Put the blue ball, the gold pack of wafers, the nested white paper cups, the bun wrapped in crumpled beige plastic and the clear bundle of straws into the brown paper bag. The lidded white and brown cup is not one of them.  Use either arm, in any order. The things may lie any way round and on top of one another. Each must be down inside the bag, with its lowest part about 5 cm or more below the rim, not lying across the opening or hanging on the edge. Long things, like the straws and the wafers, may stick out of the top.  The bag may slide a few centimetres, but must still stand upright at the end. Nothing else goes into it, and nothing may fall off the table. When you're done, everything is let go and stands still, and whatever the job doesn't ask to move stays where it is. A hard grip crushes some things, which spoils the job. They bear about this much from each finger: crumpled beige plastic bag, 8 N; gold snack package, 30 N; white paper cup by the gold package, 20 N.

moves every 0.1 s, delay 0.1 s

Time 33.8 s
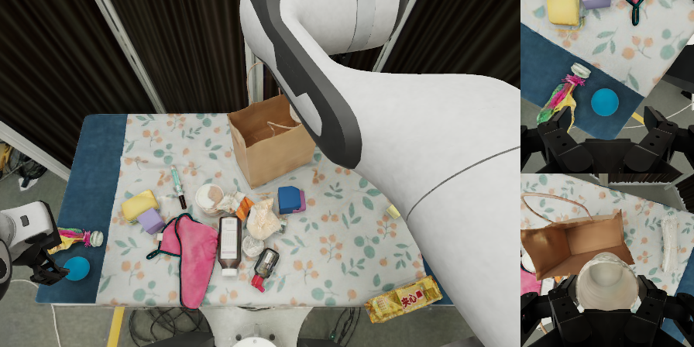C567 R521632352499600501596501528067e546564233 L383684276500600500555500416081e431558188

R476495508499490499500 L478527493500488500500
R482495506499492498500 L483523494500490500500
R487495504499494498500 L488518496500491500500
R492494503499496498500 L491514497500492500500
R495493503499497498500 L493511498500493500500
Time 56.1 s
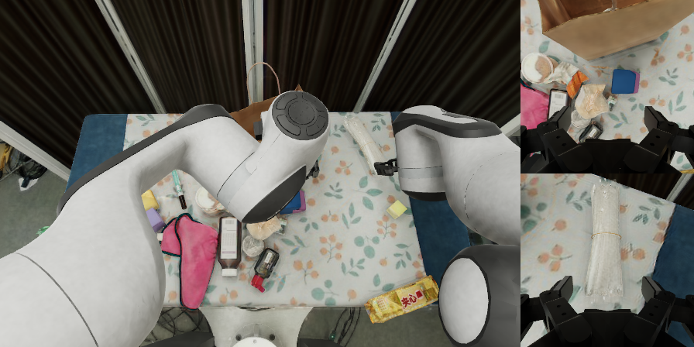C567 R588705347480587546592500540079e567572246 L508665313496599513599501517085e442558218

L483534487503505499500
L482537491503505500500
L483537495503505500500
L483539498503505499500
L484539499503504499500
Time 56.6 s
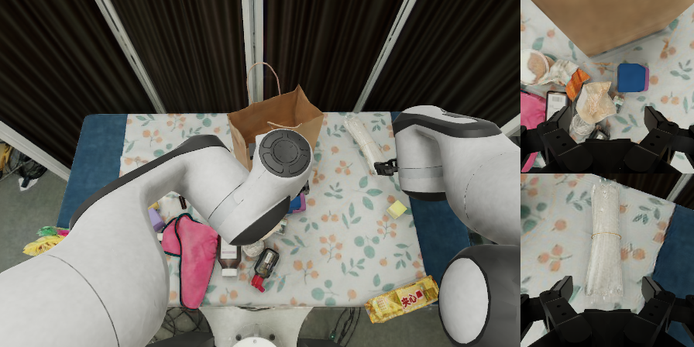C567 R588705347480587546592500540079e567572246 L505677309497599516599501511085e442558219

L487530499
L489525499
L491521499502501499500
L491519500
L491519499502501499500
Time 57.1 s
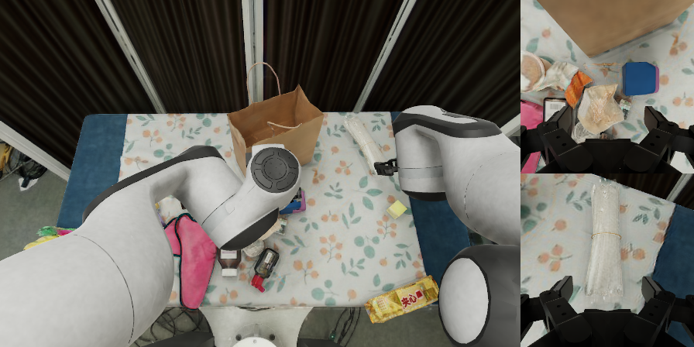C567 R588705347480587546592500540079e567572246 L502686310497598518600501507085e442559223

L491518498
L491517498501501498500
L492517498
L491516499502501498500
L492514498
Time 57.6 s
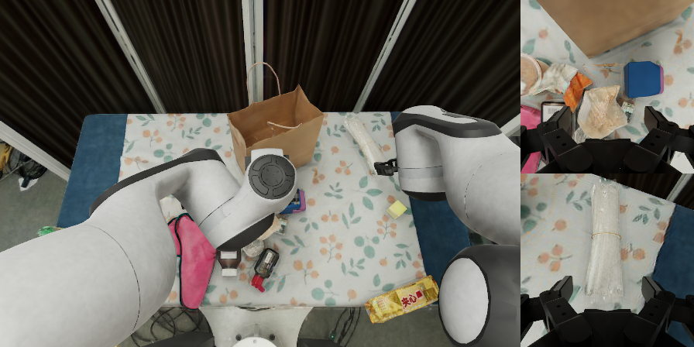C567 R588705347480587546592500540079e567572246 L502690310498598519600501505085e443560226

L493511498
L494509497
L494507497
L494506497
L493506497
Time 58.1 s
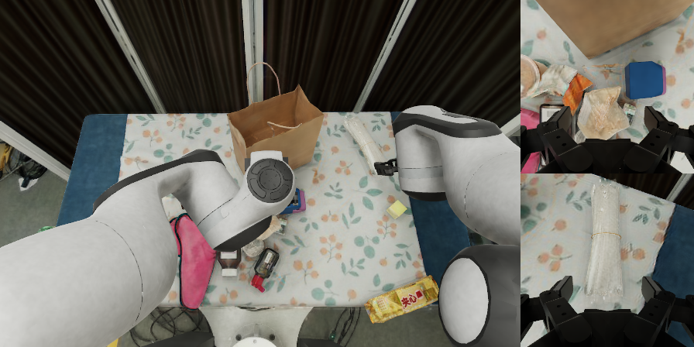C567 R588705347480587546592500540079e567572246 L501691310498598520600501504085e443560227

L493506497
L494505497
L495503498
L498501499
hold
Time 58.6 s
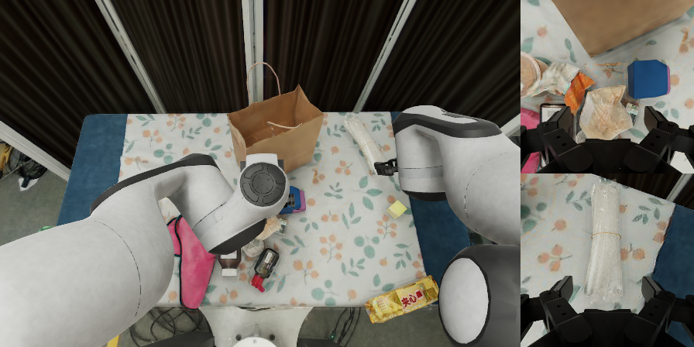C567 R588705347480587546592500540079e567572246 L500693310499598520600500505085e442560228

L501498500
L501498500
L501498500
L501498500
L501498500
L501498500
L501498500
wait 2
L499498501
L499498501
L498507502
L496516503500499501500
L496527503
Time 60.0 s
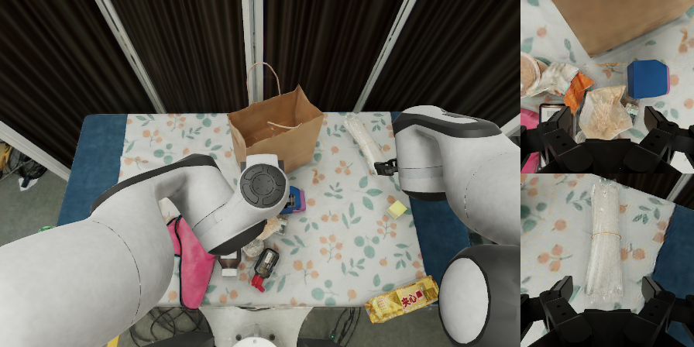C567 R588705347480587546592500540079e567572246 L500693310499598521600500505085e442561228

L497535502
L499538501497499498500
L501538500497499498500
L503534500497500498500
L505529500
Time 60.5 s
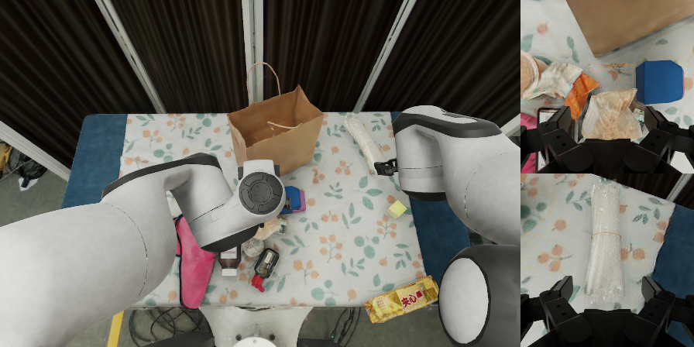C567 R588705347480587546592500540079e567572246 L497701310498598522600501506085e443562234

L506522501
L506519502
L506518503
L505519503
L505520502
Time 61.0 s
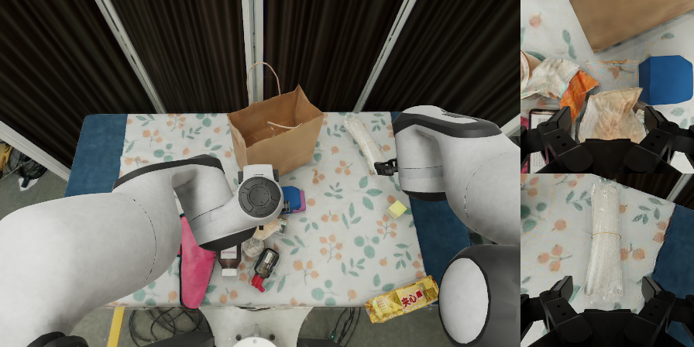C567 R588705347480587546592500540079e567572246 L497706310498598521600500506085e443564238

L505519502
L505516502
L505514502
L505511503
L505510502
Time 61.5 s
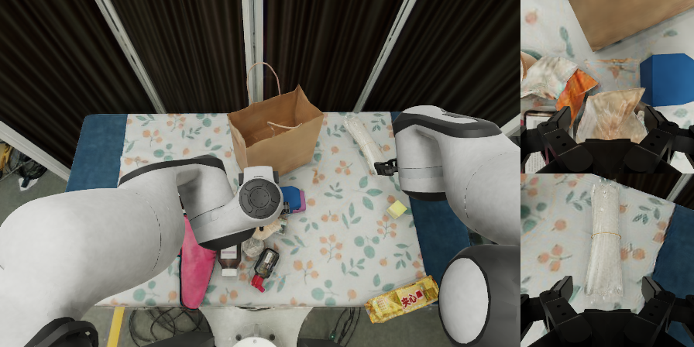C567 R588705347480587546592500540079e567572246 L497708310498598521600500506085e444566240

L505510502
L504510501
L503508501
L502505501
hold
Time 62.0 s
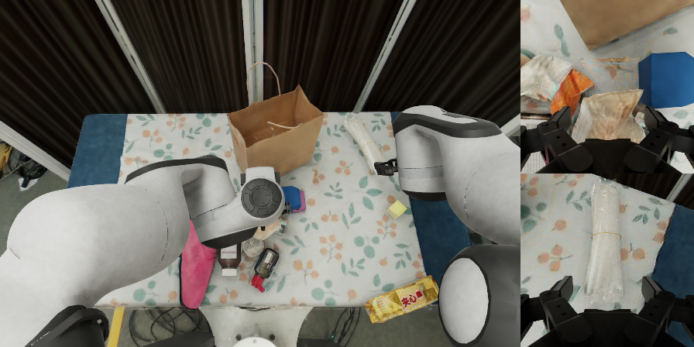C567 R588705347480587546592500540079e567572246 L499711310499598520600500506085e445567242

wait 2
L498499499
L498499498
L498499498
L498499498
L498499498
L498499498
L498499498
L498499498
L497500498
L497500498500500501477
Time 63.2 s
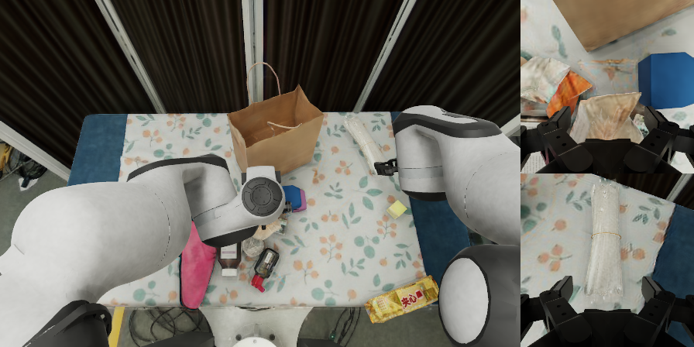C567 R588705347480587546592500540079e567572246 L499711311499598520600499506085e445567243

L497500498500500501477
L498499498500500501479
L499498500500499501495
L499498500
L499498500
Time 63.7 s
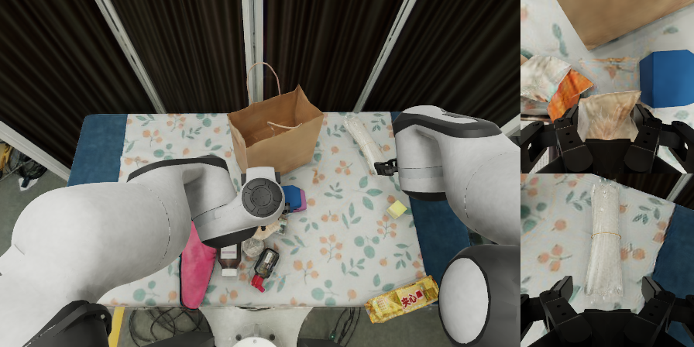C567 R588705347480587546592500540079e567572246 L499711310499598520600500506062e445567243

L499498500
hold
hold
L501498501
L501498501
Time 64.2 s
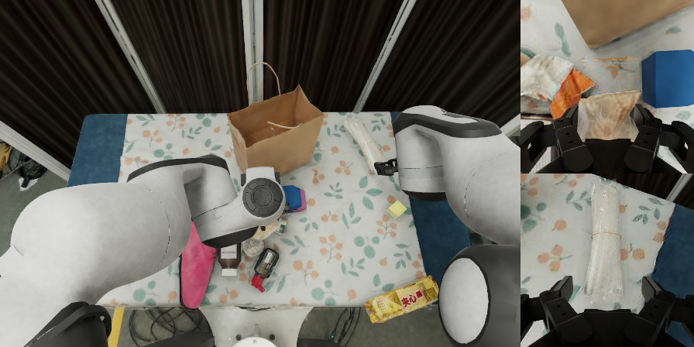C567 R588705347480587546592500540079e567572246 L498711310498598520600501506062e445567243

L502491501
L502485501
L501470500
L500458499500499499500
L492443497500499499500
L482433495501498499500
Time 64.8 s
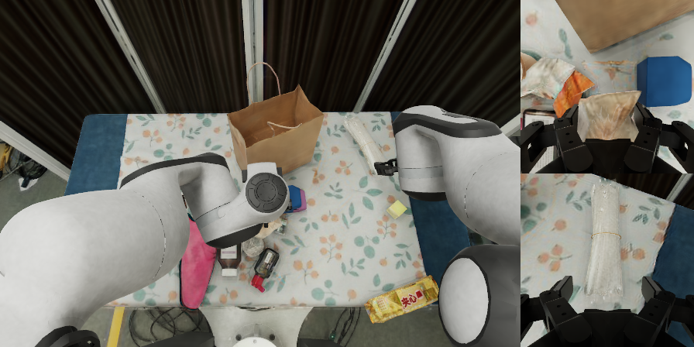C567 R588705347480587546592500540079e567572246 L499704311497598520600501509062e444564237

L470428494
L463426494501498500500
L459428497501498500500
L458430501501498499500
L461433510501498499500
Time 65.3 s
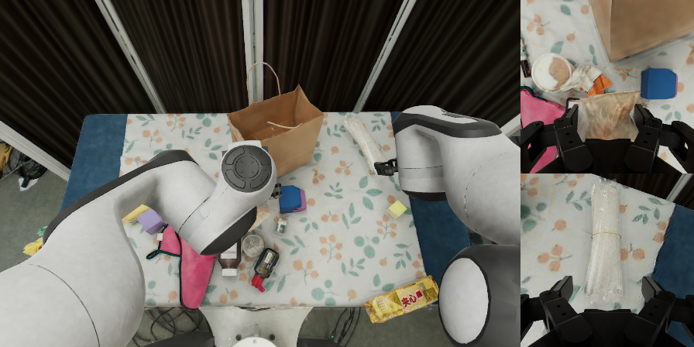C567 R588705347480587546592500540079e567572246 L490678310496598520599502513062e439557214

L463436518501498498500
L471439529500497498500
L479440538499497497500
L490443549499497497500
L499447556498498497500
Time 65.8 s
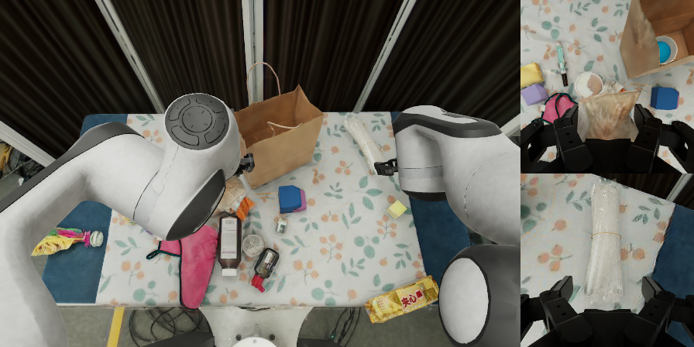C567 R588705347480587546592500540079e567572246 L477654317493597522598503520062e435557200

L511455563498497497500
L521463570497497497500
L530478569497497498500
L534489566497497499500
L537496561497497499500
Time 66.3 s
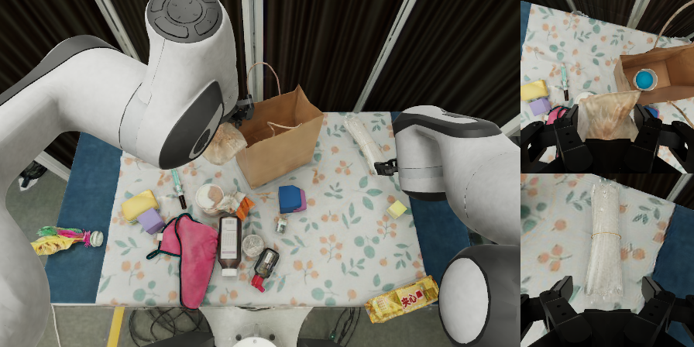C567 R588705347480587546592500540079e567572246 L479635333494597522597501525062e436557210

L529501546498498499500
L531503541498497499500
L532504536499497499500
L534504533
L534505531499498500500
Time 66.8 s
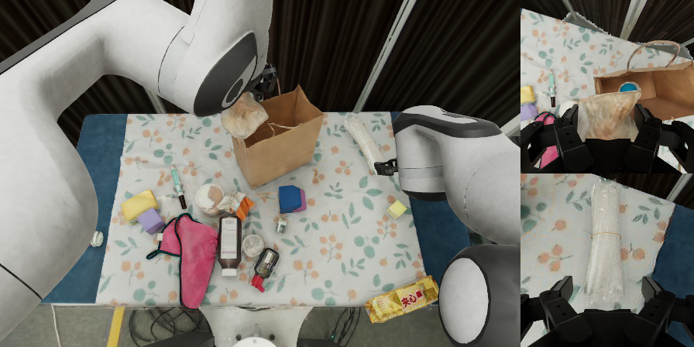C567 R588705347480587546592500540079e567572246 L489634346493598520595500530062e439560226

L530507527
L526508524499499499500
L522509522
L517508519500499499500
L515508517
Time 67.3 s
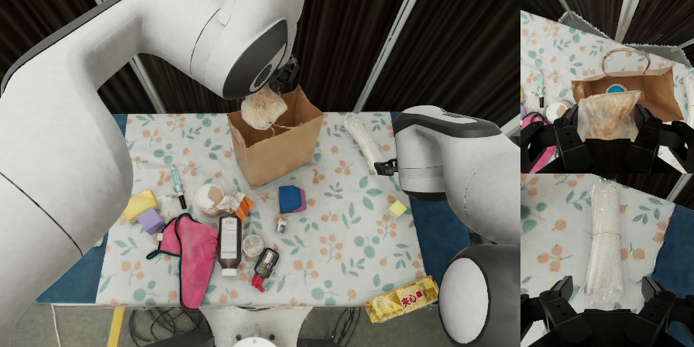C567 R588705347480587546592500540079e567572246 L498635351493598520595500532062e442563235

L514507516
L514507515
L514507515499500500500
L513507514
L510507514
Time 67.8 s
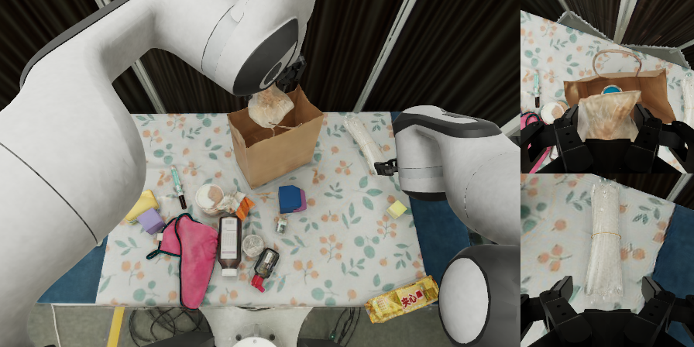C567 R588705347480587546592500540079e567572246 L501635352492598520594501533062e443564237

L508507514
L506506513
L505506512
L505505511
L505505510
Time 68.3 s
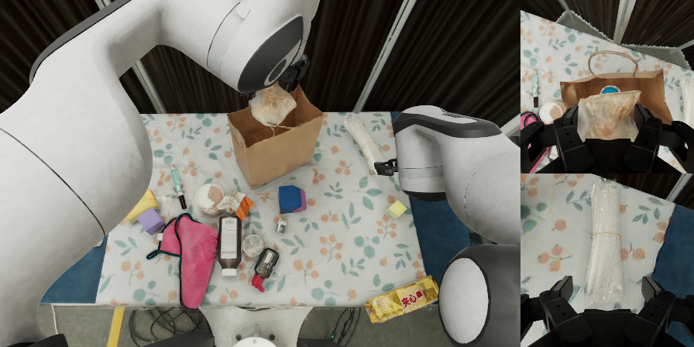C567 R588705347480587546592500540079e567572246 L502636353492598519594501534062e444565239

L504504508
L502502505
hold
L498498499
L498498498
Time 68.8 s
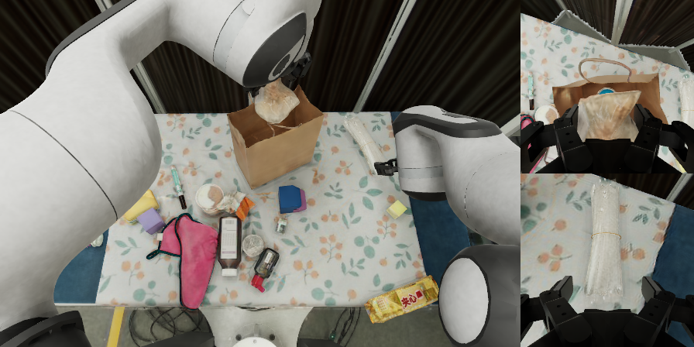C567 R588705347480587546592500540079e567572246 L504637356493598519594501533062e445567243

L497498497
L497499497
L497499497
L498499497
L498499497
L498499497
L498499497
L498500497
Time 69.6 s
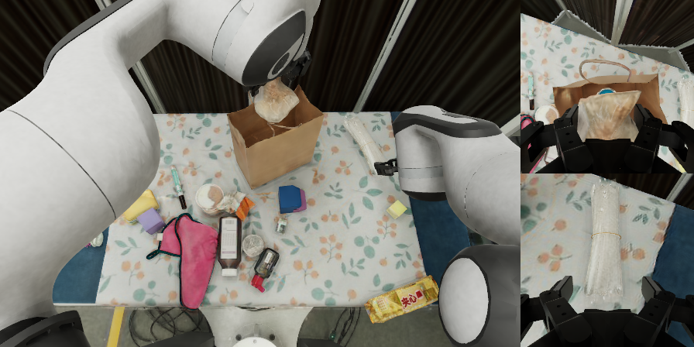C567 R588705347480587546592500540079e567572246 L504637356493598519594500533062e445567242

L498501497
L499501498
hold
hold
hold
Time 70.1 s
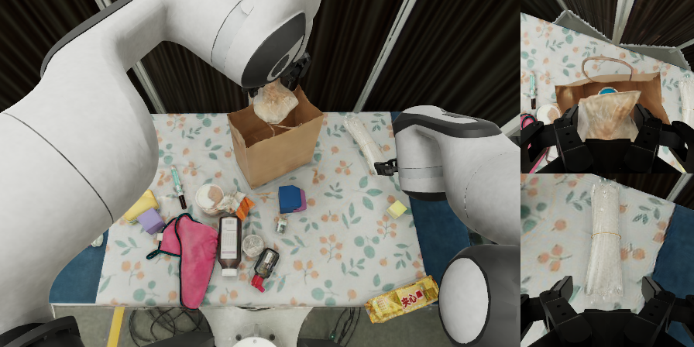C567 R588705347480587546592500540079e567572246 L503637355492598519594501533062e444566242

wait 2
L500510502
L499520502
L499531502
L499538503
L499535504
L500530507
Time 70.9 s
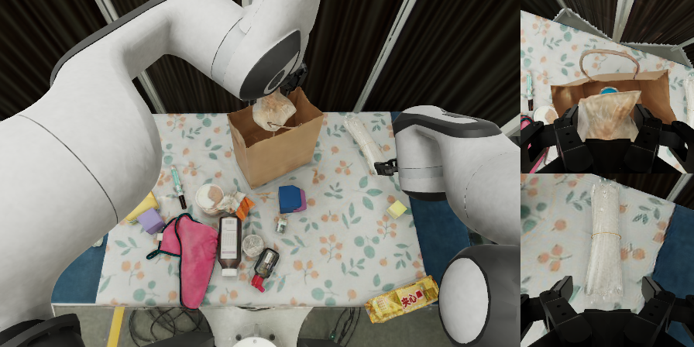C567 R588705347480587546592500540079e567572246 L502644355493598518595501532062e444566242

L500522511
L500518515
L500519515
L501522514
R497507503 L503532511
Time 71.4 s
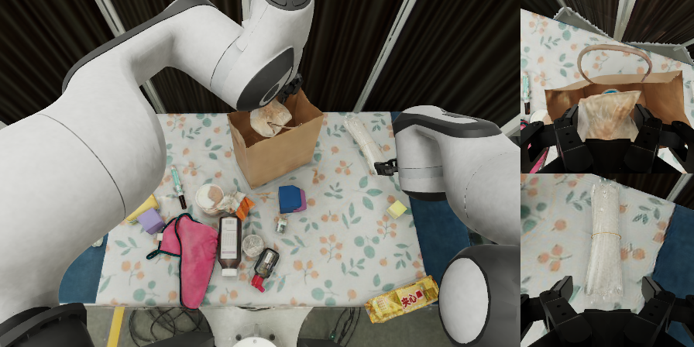C567 R588705347480587546592500540079e567572247 L501651356492598518595501532062e444567243

R494514507 L504540509
R492524512 L504548508
R491533517e513524526 L504553507
R493536521e516527529 L504554507
R495536522 L505554507
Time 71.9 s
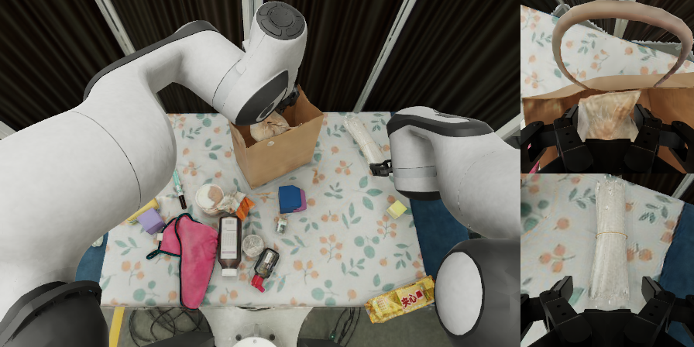C567 R585708348480587544591501541079e567574249 L500665357493598518595501532062e445570247

R499531520 L505553507
R502526518 L506551507
R504517515503501500500 L506542506
R505510512503501500500 L506534506
R505505509503501500461 L506522507
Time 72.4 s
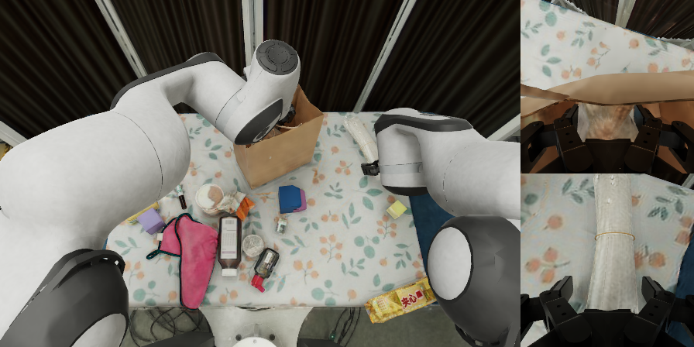C567 R583717352480588543592501540079e570581256 L500682357493598518595501532062e446573253

R504503507503500500461e512506502 L506512507
R503503506503500500463e512506502 L505506507
R503504506503500499478 L505504507
R503505505502500499492 L505504507
R503506503501499499492 L505504507
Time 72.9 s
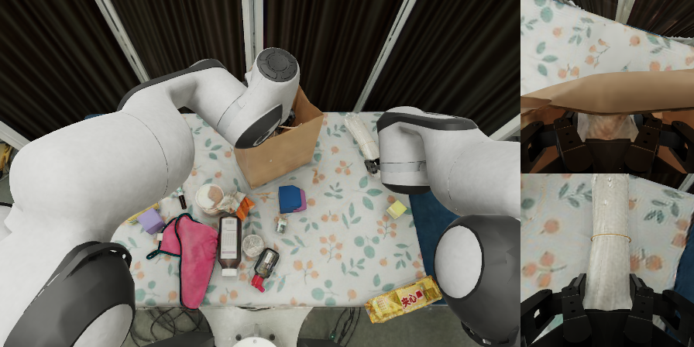C567 R584717353480587545592501539048e572581256 L500685357493598518595501532062e446575254

R502505502500499499492 L505504506
R501505501 L504504506
R500505500 L503503506
R500505499 L502502505
R500505498 L501501504
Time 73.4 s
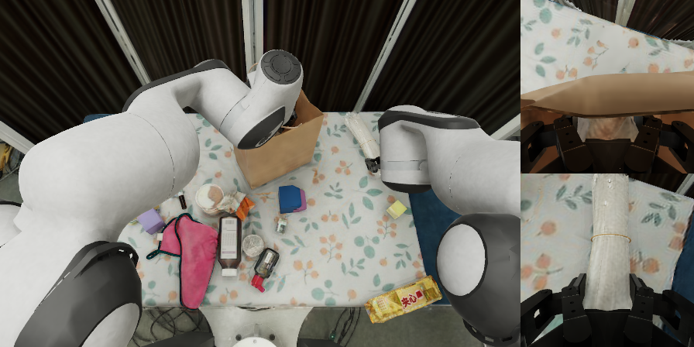C567 R584717354480586546592500539048e573582256 L501686358493598519594501533062e447575255

R500505498 L500500502500500500518
R500505498 L499499500500500500518
R500505498 L499499499500500500516
R500505498 L499499498
R500505498 L499499498
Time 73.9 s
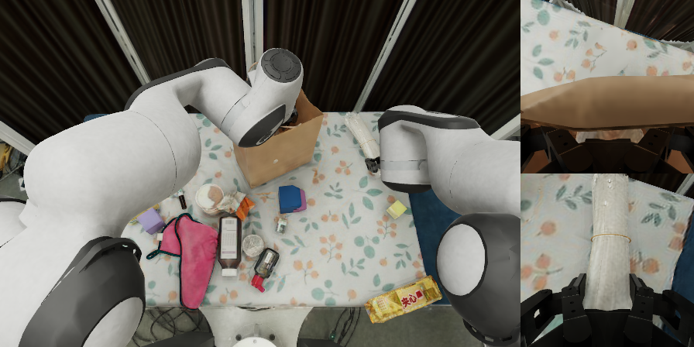C567 R584717354480586546592500539048e573582256 L502686359493598519594500533080e448576256

R500505498 L499499498
R500505498 L499499498
R500505498 L499499498
R500505498 L499499498
R500505498 L499499498
R500505498 L499499498
R500505498 L499499498
R500505498 L499499498
R500498498 L499499498
R500490498 L499499498
R500475498498503499490 L499491498
R499459497496507498490 L499482498
R496441497492512498490 L499465497
R491441494493512498490 L499468497
R484433489492514499490 L501458497
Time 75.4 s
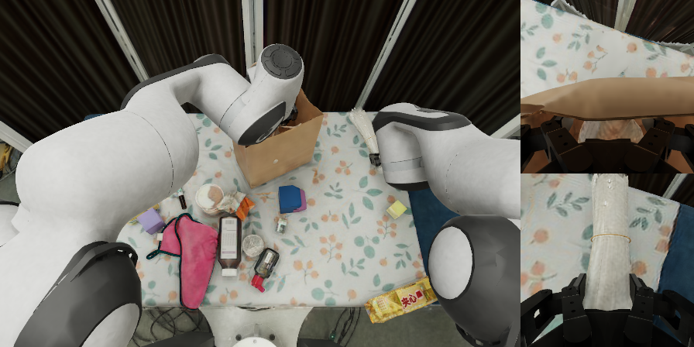C567 R586712357485588545594499533048e569580255 L501682359492598520594501534080e447575254

R483445484493511500490 L502470497
R482444480490514501490 L504459497498501498500
R486456479491511501490 L504470497497501498500
R484450478489515501490 L505457498497501497500
R486459479491512502490 L505468498497501497500
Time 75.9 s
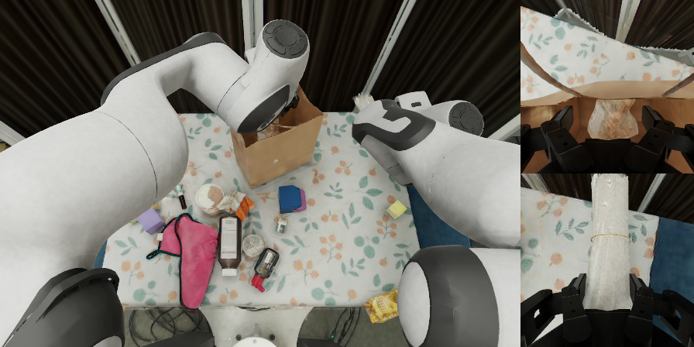C567 R582694358494592540598498520048e558572247 L500668359490597522594502535080e446571249

R479450478489517502490 L505463498497502497500
R474443478487520502490 L505459497497502497500
R471440477486521502490 L504463495496502497500
R469439480487521503490 L502467494496502497500
R473444481488519502490 L500473493496502497500
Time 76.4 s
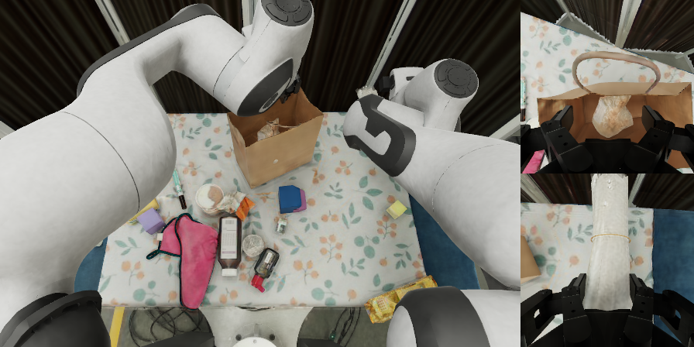C567 R574679357500596528600499502048e553566239 L500654359490597522594502535080e445568245

R477450480487519502490 L493479488495502496500
R479454480487519501490 L486481483495502496500
R480455481487520500490 L479481480495502496500
R479455482487520500490 L472483474495502496500
R479454482487519500490 L468485468495502497500
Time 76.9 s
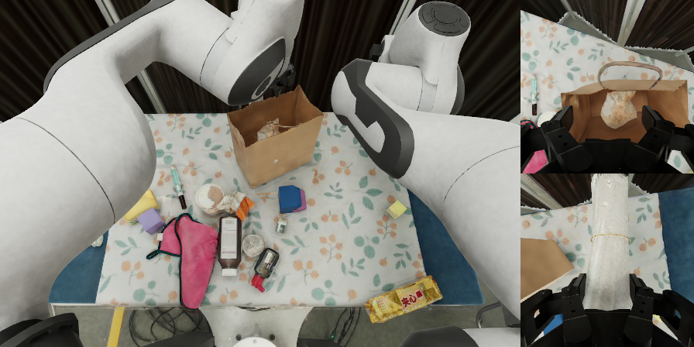C567 R561662356500599515599503483048e551564233 L495646356491598519594502535080e443565240

R479453482487519500490 L465487465496502497500
R489463483490515499490 L474491470497502497500
R488465484490516499490 L474493470497502497500
R486465484490516499490 L474494470497502496500
R481462484488518500490 L470494469497502496500
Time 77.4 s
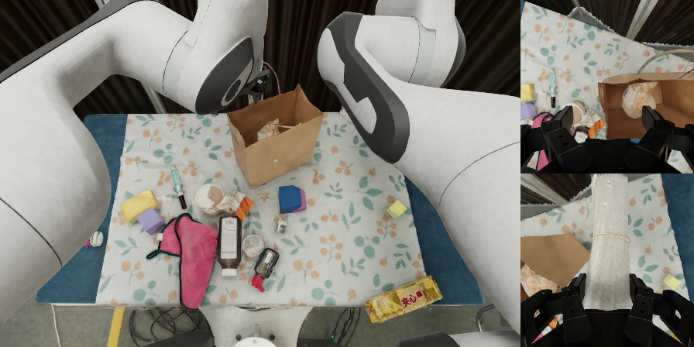C567 R551649354497600504595504469048e550564233 L484641348491598517594502535080e439560229

R485468487490515500490 L476496475497502496500
R481467489490516501490 L475495474498502496500
R479466488489517502490 L475496473498502496500
R476463487488519503490 L473496471498502496500
R482468489490516502490 L478497476498501496500
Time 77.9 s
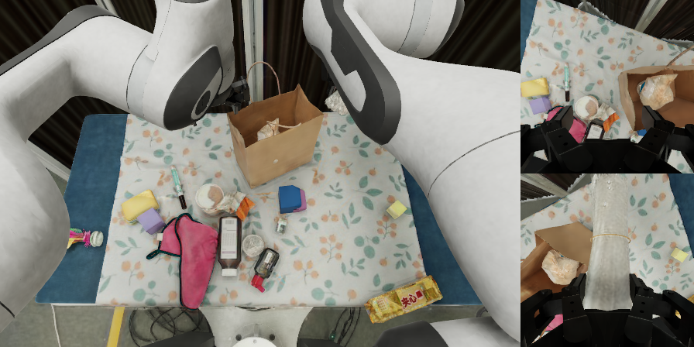C567 R542639352494600494590503456048e548565236 L474639340492599515594503534080e437558220

R481466489490516502490 L477496475498501496500
R479465488489517503490 L477496474498502496500
R474461486487518504490 L474497472498502496500
R483468488489515502490 L481498477498502496500
R482468489489515502490 L480497476498502496500
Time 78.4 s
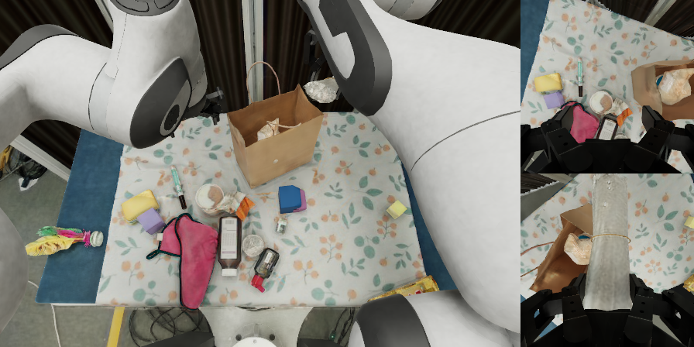C567 R530629351485598485583504445048e545568241 L464638333492599513594503535080e434557210

R480467489488517503490 L479497474498502496500
R477465487487518505490 L477498473498502495500
R473464487487519506490 L475498472498502495500
R471464487486519506490 L473498471498502495500
R474468487487517505490 L477497473498502496500
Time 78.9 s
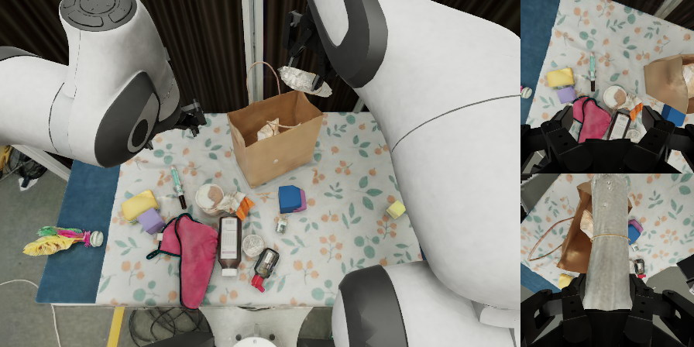C567 R517620349473594477574505433048e544572247 L454637325492599512594503535080e433556202

R472471487486517506490 L480497474499502496500
R469473486486518507490 L482498476499502495500
R474477486487516506490 L486498480499502495500
R475480485487515506490 L488499482499502495500
R478482484488514506490 L491499485499502495500
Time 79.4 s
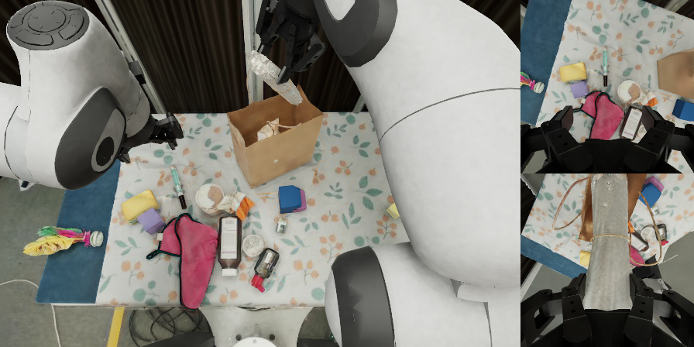C567 R502614349457586472563506422048e543576251 L445637318492599510594504535080e431557194

R480484483488514506490 L494499487499502496500
R484486484489512504490 L496499488499502496500
R488488484490511503490 L498498490500502496500
R491490485492510503490e507487485 L499498492500502496500
R493491485492510502490 L500498493500502496500
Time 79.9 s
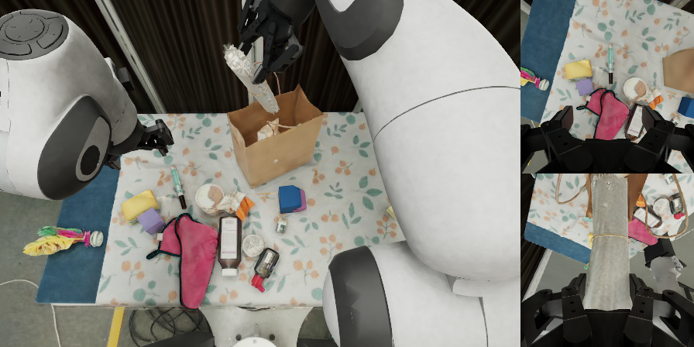C567 R493612348447579469555505417048e543576252 L441637315492599510594504535080e431558190

R495490484493509502490 L500498493500502496500
R497488482493509501490 L500499493500502496500
R497487481493508501490 L500499493499502496500
R497486480493508501490 L500499494499502496500
R499487480493508500490 L501498494500502496500
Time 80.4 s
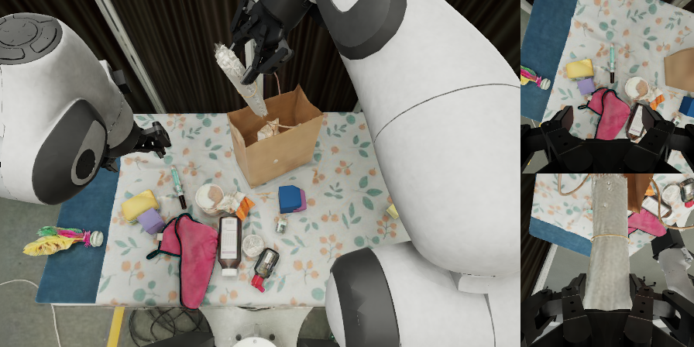C567 R488613348441575469551505414048e543576252 L440637314492599510594504535080e430558189

R502487481494507499490 L501498495500502496500
R504488481494506498490 L502498495500502496500
R505487482495506498490 L502498496500502496500
R505487482495505498490 L503499496500502496500
R505487482495505498490 L503499496500502496500
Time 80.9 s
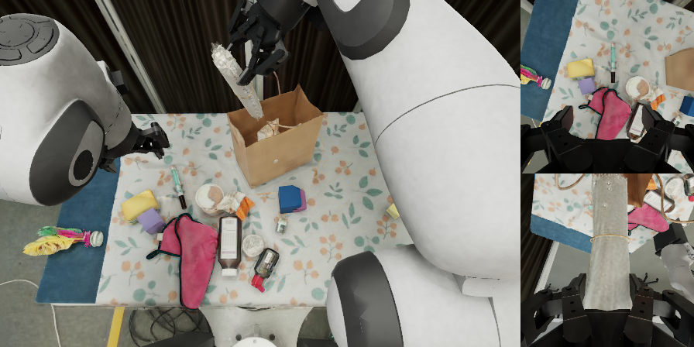C567 R487613348440574469549505413048e544575251 L440637313493599510594503535080e430558189

R505488483495505498490 L502499497500502496500
R504491486496503498490 L501499498500501497500
R503495490498502498490
R502500494
R501504498
